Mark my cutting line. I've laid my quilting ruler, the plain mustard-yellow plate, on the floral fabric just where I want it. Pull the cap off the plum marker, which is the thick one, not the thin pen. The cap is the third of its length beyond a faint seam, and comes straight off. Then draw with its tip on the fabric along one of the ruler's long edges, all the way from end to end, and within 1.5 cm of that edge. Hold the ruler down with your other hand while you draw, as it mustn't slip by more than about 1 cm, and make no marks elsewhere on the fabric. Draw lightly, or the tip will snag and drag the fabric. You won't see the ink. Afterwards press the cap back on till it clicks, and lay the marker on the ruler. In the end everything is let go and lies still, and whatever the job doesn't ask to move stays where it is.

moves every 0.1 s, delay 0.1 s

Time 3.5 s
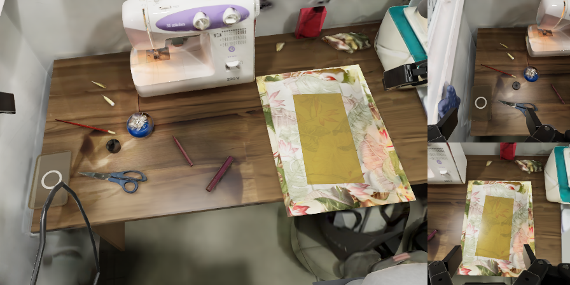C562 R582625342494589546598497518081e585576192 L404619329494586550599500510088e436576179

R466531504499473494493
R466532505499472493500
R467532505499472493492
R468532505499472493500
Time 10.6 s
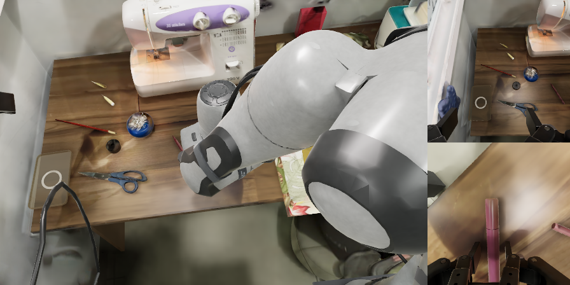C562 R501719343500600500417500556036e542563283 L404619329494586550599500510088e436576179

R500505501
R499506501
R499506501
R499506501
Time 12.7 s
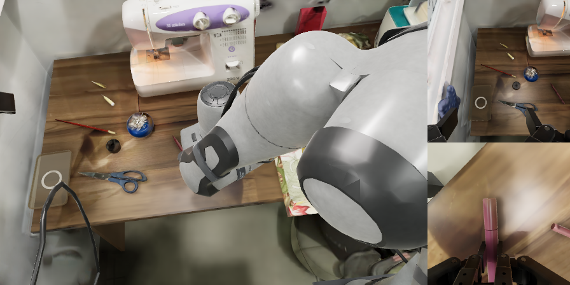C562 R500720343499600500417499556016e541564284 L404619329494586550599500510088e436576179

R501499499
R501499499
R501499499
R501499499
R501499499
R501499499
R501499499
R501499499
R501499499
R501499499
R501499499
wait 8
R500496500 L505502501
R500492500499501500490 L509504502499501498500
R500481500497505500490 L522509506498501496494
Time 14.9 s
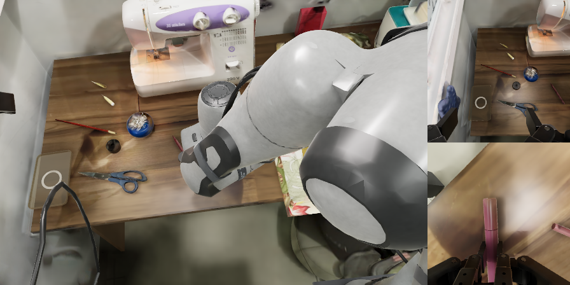C562 R501719343499600500418499557016e542563284 L404619329494586550599500510088e435576180

R501471499495509501490 L534514509496502494494
R505465499493513501490 L545518512495502492493
R508462501492516502490 L550520514495502492500
R510467501492515502490 L546517513495502492500
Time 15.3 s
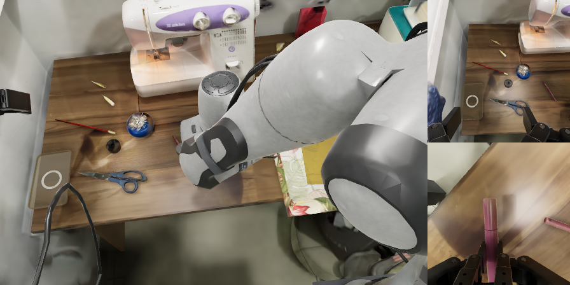C562 R501713343498600497423500564016e546560282 L411622331500588547600496508080e433574181

R514474502491516502490 L545517514496501492500
R518481501490518502490 L546516515496501492500
R517488501491517503490 L542513515497501492500
R520491502490518503490 L544514516497501492494
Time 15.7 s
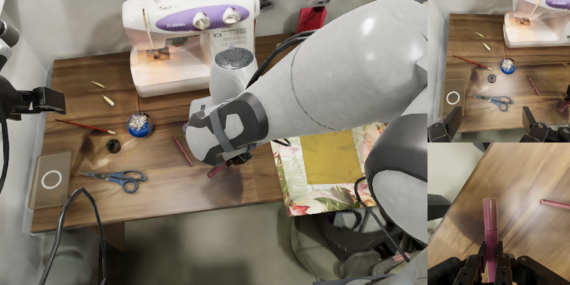C562 R506705344496600491434504575016e553556280 L424628334507590542599489505079e429569186

R522493502490518504490 L546514516497501492494
R521495501490517503490 L542512516497501493495
R522494502490518504490 L545513516496501492500
R523494502490519504490 L546513517496501492500
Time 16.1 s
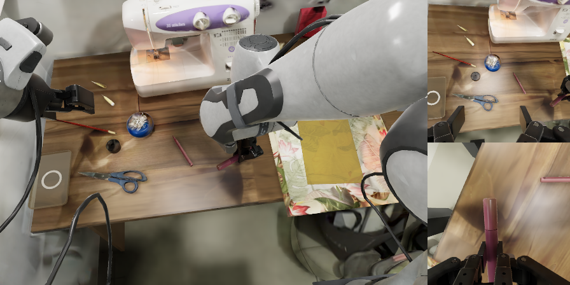C562 R514703346492598484447509585016e557556281 L435633337515591539598483503073e426564191

R519494502491517504490 L543511516496501492500
R520493502491518505490 L545512517496501492494
R521493502490519505490 L547512518496501492494
R518493502491517505490 L544511517496500493500
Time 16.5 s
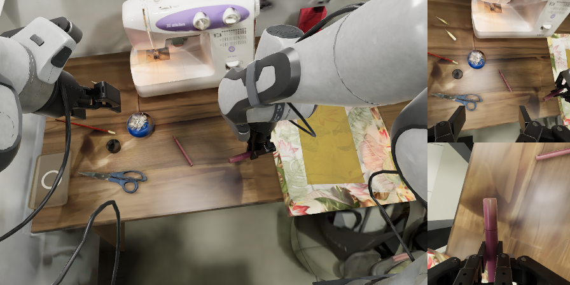C562 R522702347487597478463515591016e560555282 L446638340522591535597475502069e423559199

R520493503490518505490 L545512517496500493500
R520492504490519505490 L547513518495501492500
R517492505491518505490 L544512517496501492500
R518492507491518505490 L545513517496501492494
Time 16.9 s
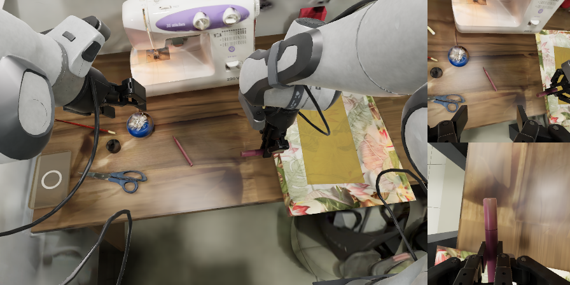C562 R530702347481594473479523595016e563555283 L458642343529591530595469501067e421555209

R519491509491519505490 L547514518496501492494
R516492509492517505490 L543512517496501493500
R517491511492518505490 L544513518496502493500
R518492511491519506490 L546514518496502492500
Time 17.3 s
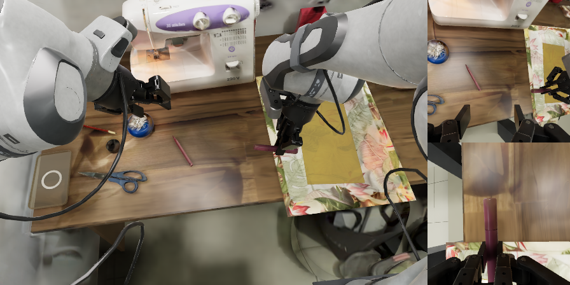C562 R539700348474592470495530595016e566555284 L470647347536590526593462502060e421551219

R516492511492518505490 L542513518497502492500
R518493513492518505490 L543514518497503492495
R519494514491519505490 L544515519497503492495
R517495514492518505490 L540513519498503493500
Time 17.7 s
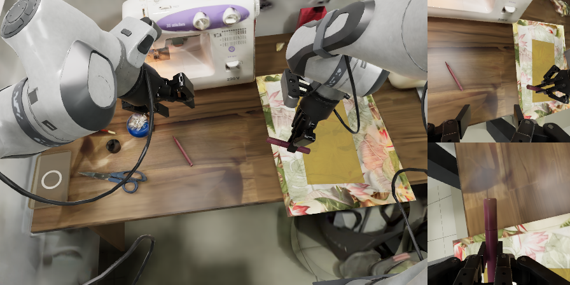C562 R546698349467589468511537592016e569555285 L481651350543588521590456503057e423549230

R519496515491518505490 L542514519497503493500
R521497516491519505490 L544515520497503492500
R519498516492517504490 L541513519498503493500
R521498517492518504490 L543514520498503493494
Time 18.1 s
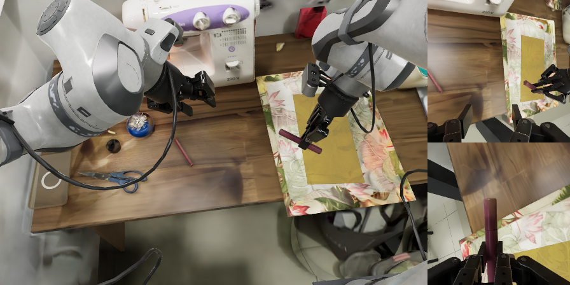C562 R554696350458585468525544586016e572555286 L493656353550585516586449503055e427548242

R521498517491519504490 L544515520498503492494
R519498517492517504490 L541514519498503493495
R518499517492518505490 L543515519497503493500
R517499517491519505490 L545516519497503492500
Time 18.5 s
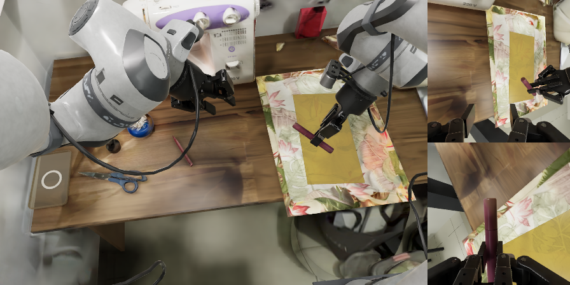C562 R561695352451582470539551577016e574556289 L504660357556582512583444503049e433549252

R514500516492517504490 L542513517497503492500
R511501516492518504490 L545514516497504492494
R507501516492518504490 L547514516496504492494
R504501515492517504490 L545512514496504492500
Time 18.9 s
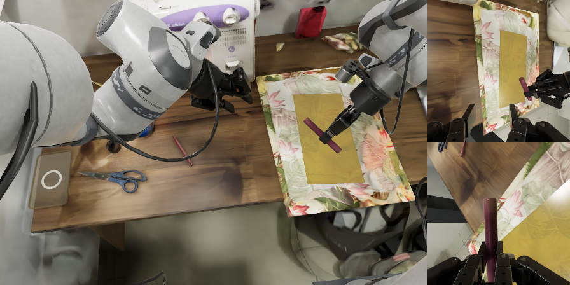C562 R566694353444578473550558564016e576557291 L515665361561579508579439504045e438552262

R503501515492518504490 L547513514496504492500
R503501515492519504490 L549514515496504491500
R503501514493517504490 L546513514497504491500
R503501513493518504490 L548514514497504491500
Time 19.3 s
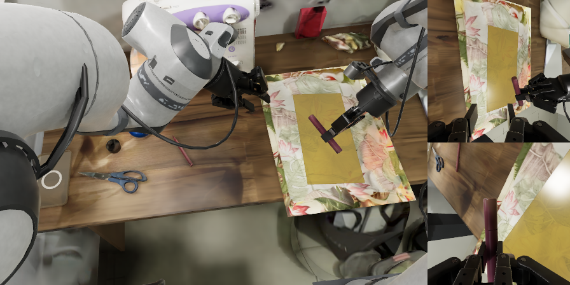C562 R567694354438575476559564550016e577557292 L526670364566575503575434505043e444556271

R503501512492519504490 L549515514497504491500
R502502511493518504490 L544512512497503492500
R503502509492519505490 L546514511498503493500
R503502509492521505490 L548515510498503494500
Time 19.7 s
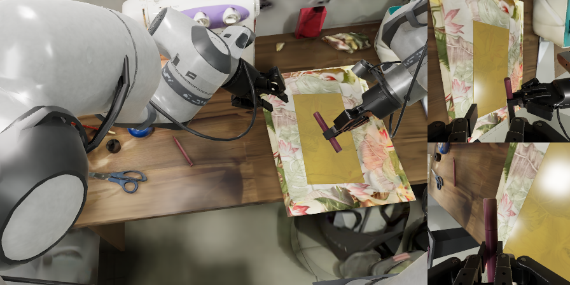C562 R569694355433572482565568534016e578558293 L537675367571571499570429506043e450562280

R503502509493518504490 L542512508499503495500
R503501509494518504490 L544514506499502496500
R502501509494517504490 L543515504500501496500
R501501510495514503490 L536512504
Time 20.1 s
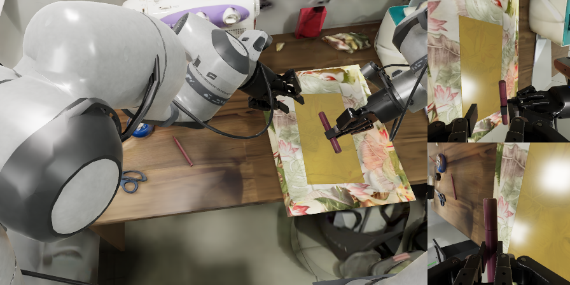C562 R570694355429570488568572517016e580558293 L548680369573568496568427505043e455567286

R501500509497511503490 L533513504
R501500510498508502490 L529512505
R501500510499507502490 L526511505
R501500510500506502490 L522509505
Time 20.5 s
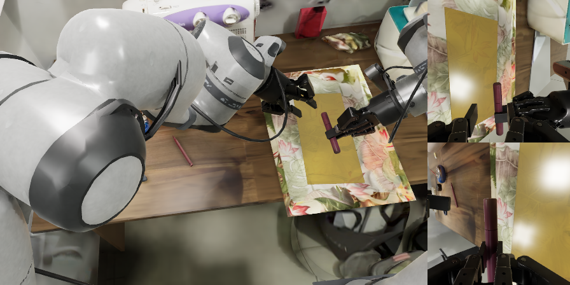C562 R570694355427568491568573508016e580558293 L556684368574567495567426505043e459572289

R501500509501505502490 L519508505
R501500509501504502490 L516506505
R501500509501504502490 L515505505
R501500508 L514505504
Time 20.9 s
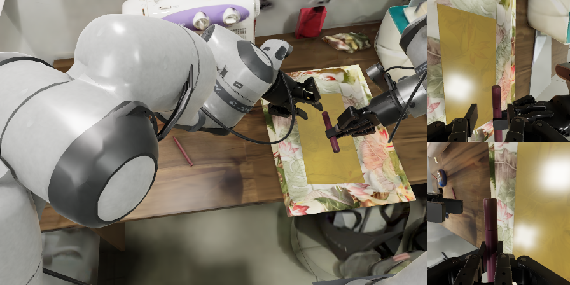C562 R570694356427568493567574505016e580558293 L560687369574567495567426505043e461575291

R500501505 L513504503
R499502503 L513504503
R499502502 L513504503
R499502502 L511502503
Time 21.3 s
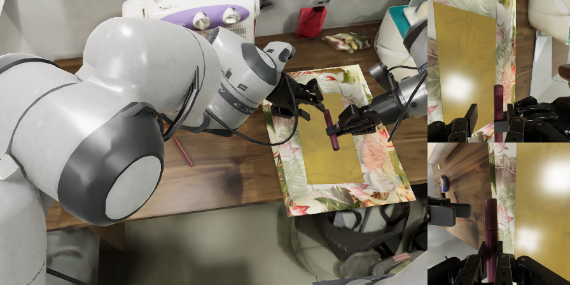C562 R570694357425566495566575503016e580558293 L562689369574567495567426505043e462576292

R500501502 L509501503
R501501502 L507499503
L506498503
L506498503
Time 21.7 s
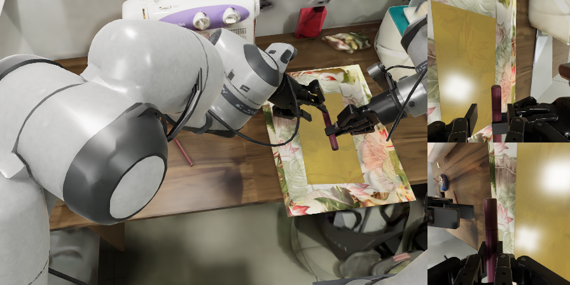C562 R570694357426567495567574504016e580558294 L563689369574567495567426505043e463577292

L506499502
L504500501
L502501501
hold
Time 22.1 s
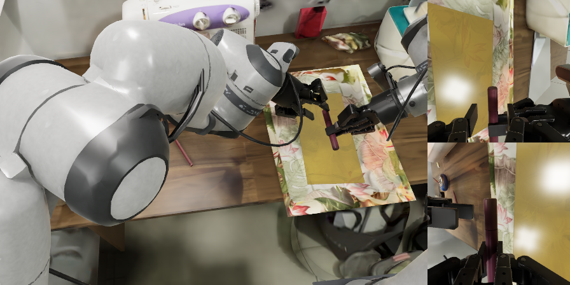C562 R570694357426567495567574504016e580559294 L565689370575566497567426505043e463577292

hold
hold
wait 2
L502502500500500500495
L505505500500500500495
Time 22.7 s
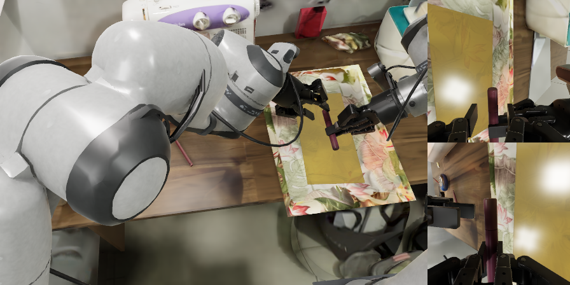C562 R570694357426567495567574504016e580559294 L565689370575566497567426505042e463578292

L510509499500500500495
L513512499
L515513499
L515513499
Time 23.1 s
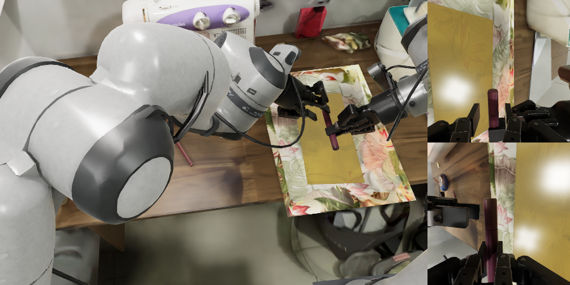C562 R570694357426567495567574504016e580559294 L567691370575566497567425505037e464579293

L513511500
L511509501
L510507501
L509506501
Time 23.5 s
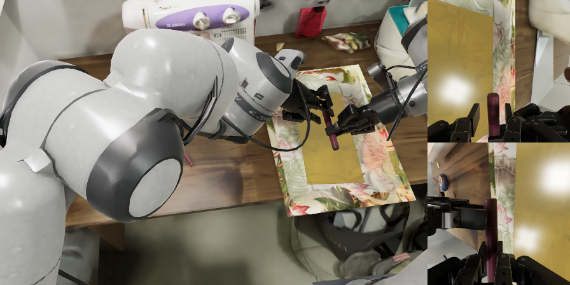C562 R570694357426567495567574504016e580559294 L570695369575567497567426505037e466582294

L508505501500500500493
L507504500500500500493
L506503500499500500491
L504502500
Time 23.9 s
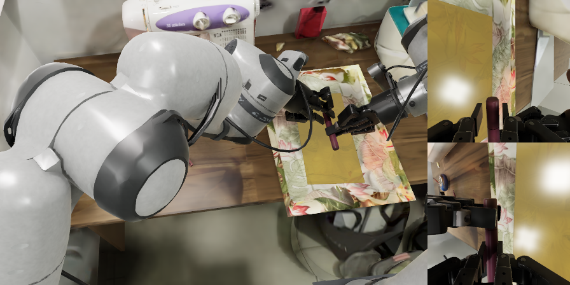C562 R570694357426567495567574504016e580559294 L572696370575566497566425505029e467584295

L503501500
L502500499
L502500498
L502500498
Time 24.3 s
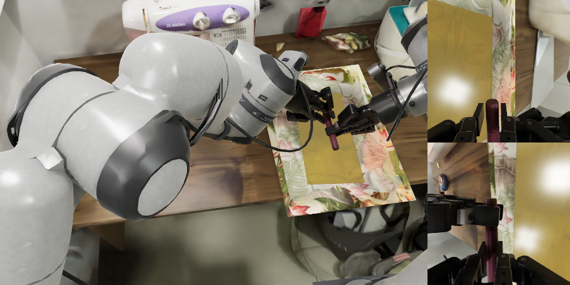C562 R570694357426567495567574504016e580559294 L572696370575566497566425504026e468585295

L501500498
hold
hold
hold
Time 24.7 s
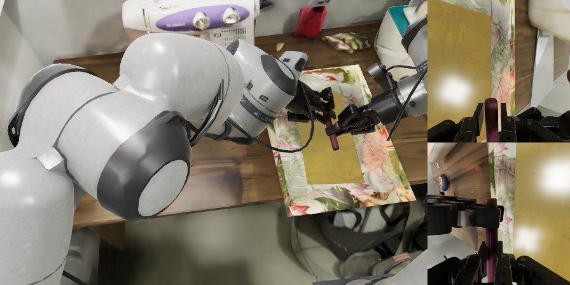C562 R570694357426567495567574504016e580559294 L573696370575566496566425505026e468585295

hold
hold
L500500500500500501474
L500500500500500501474
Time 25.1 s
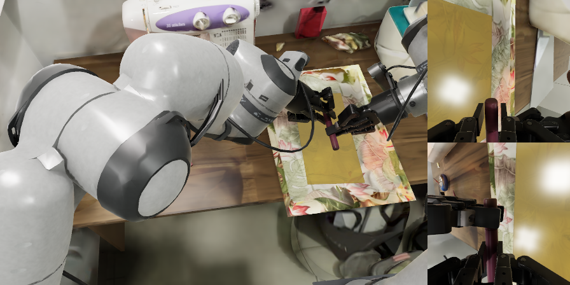C562 R570694357426567495567575504016e580559294 L573696370575566496566425506024e468585295

L500500500501500501477
L500500500501500500483
L500500500501500500483
L500500500501500500483
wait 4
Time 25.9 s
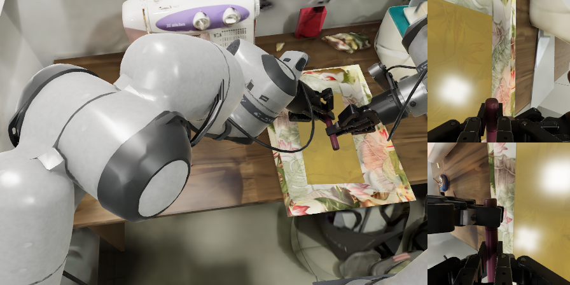C562 R571694357426567495567575504016e580559294 L573696370575567496567426505017e468585295

hold
hold
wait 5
R499499499 L499500500
R499499498 L499500501
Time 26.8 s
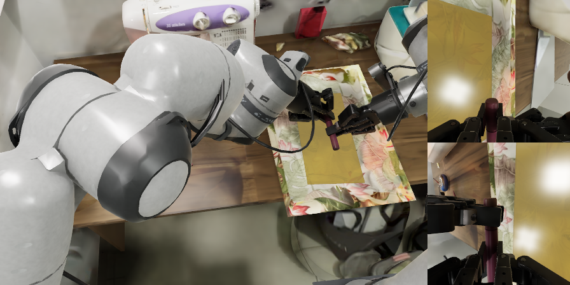C562 R571694357426567495567575504016e580558294 L573696370574567497567426505017e468585295

R499499496 L499500503
R499499493 L499500506
R499499490 L499500509
R500499487 L499500513
R500499485 L499500516
R503499485 L500501517
R505500486 L501502516
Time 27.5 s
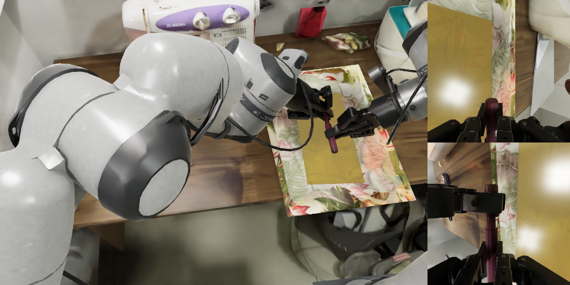C562 R569694354425566495566575503016e580557292 L572696372574567498567426505017e468585295

R507501486 L502502515
R509502486 L502503514
R511503487 L501503513
R516504489499499496490 L499503512
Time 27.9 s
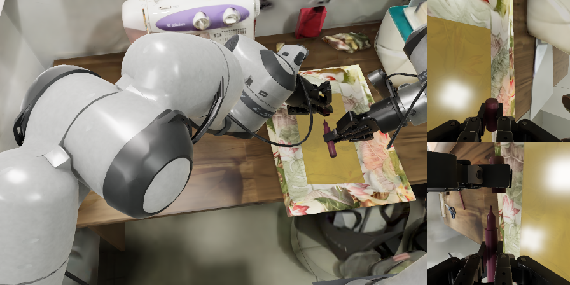C562 R568693351424564495564577504016e581556290 L572696376575566499566425503017e468587297

R519505490499498494490 L498502510497500502490
R529505494497496490490 L495503508499499505490
R538505497494495487490 L493503505501498507490
R548504504491493483490 L490505503504496511490
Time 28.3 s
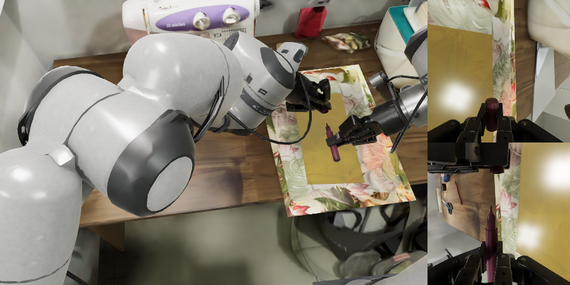C562 R570693348426567492567574505016e582556288 L572697378574568500568426503017e469588297

R555503511489491480490 L488505500507494514490
R557504521488489477490 L486505495507494515490
R556506527486488475490 L484505490507494514490
R551509534485488475490 L483504487504495511490
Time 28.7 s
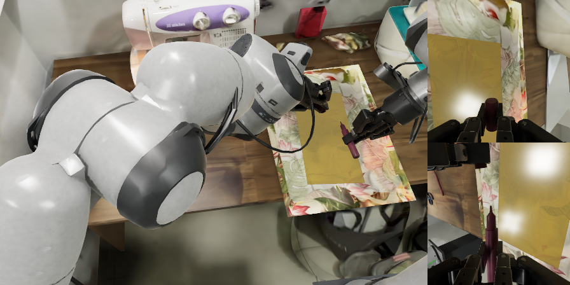C562 R581692350439577481577563507016e581556289 L571699380566575510575434500017e472588294

R545511538483487475490 L482504486502496509490
R540514543482486474490 L483505486500497506490
R538517546482486474490 L484505486499498504490
R533520550482486474490 L486505486498498503490
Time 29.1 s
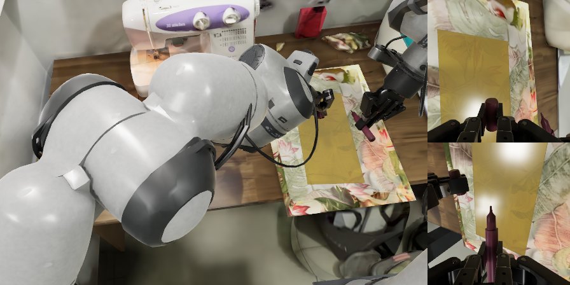C562 R590691360459585467588547511016e577561297 L569701376560579515580440499017e475586290

R530522551483487475490 L489504485498498502490
R526521542485490479490 L492502487
R523522542486490479490 L494501486
R522521544486490479490 L494501486
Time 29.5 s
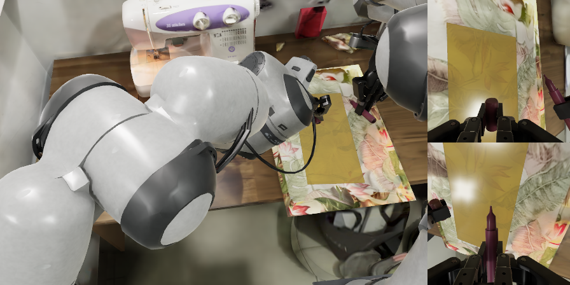C562 R594695373480587454594531517016e571571310 L568704374558580516581441500017e475586290

R520518541487491481490 L494500487
R518519544488491481490 L494501487
R518521543488491481490 L494501487
R518520539489492483490 L494501489
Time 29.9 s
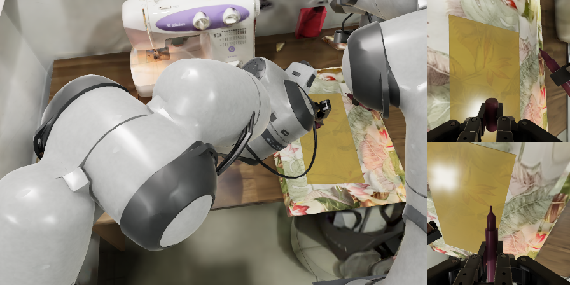C562 R595698383496584446596519522016e567583320 L568706372558580516581442501017e476586289

R517520535490494485490 L494502490
R516519531492495487490 L495503492
R516518527493496489490 L495503494
R514515521495496490490 L495502495
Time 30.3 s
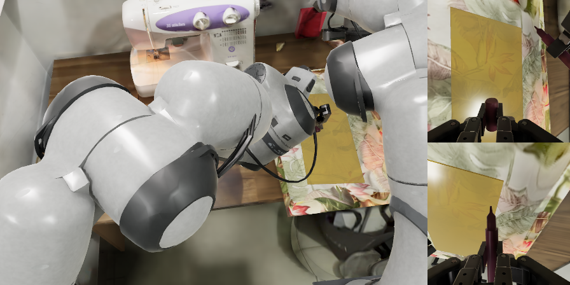C562 R596701392507581441596511527016e567596327 L567708370557580516581442501017e476586289

R513514517496497492490 L495504497
R511513514496498493490 L496506498
R509512513496498494490 L496508498
R509512511496499494490 L497510499
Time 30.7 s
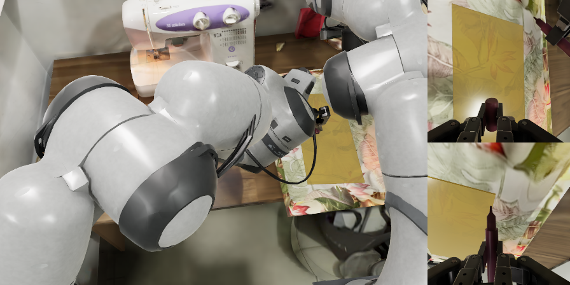C562 R597703396510580440596509528016e568603330 L567709369557580516581442501017e476586289

R508513509497499494490 L497511499
R508512507497499494490 L498509500
R507511504497498495490 L499506501
R506509503497498495490 L500504502
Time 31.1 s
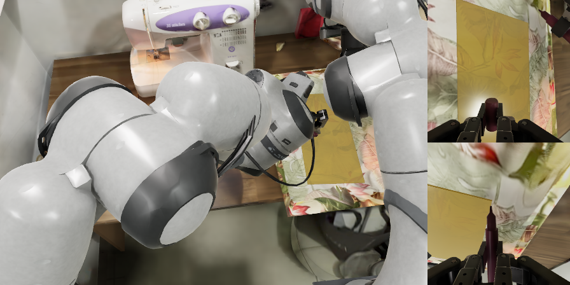C562 R598704398511579440596508528016e569607332 L566711368557581516582442501017e476587290

R506508502497499495490 L501502502
R506508501497499495490 L501501502
R506508501497499495490 L501501502
R506508502498498496490 L501501502
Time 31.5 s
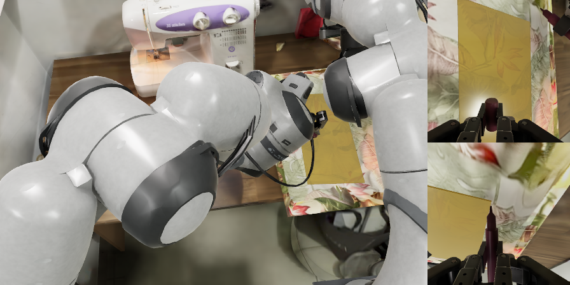C562 R598705398511578439596508528016e570609332 L566712368557581515582442501017e476587291

R504506504499498497490 L501501503
R501502505 L501501503
R499498504 L502500502
R499496503 L502500501
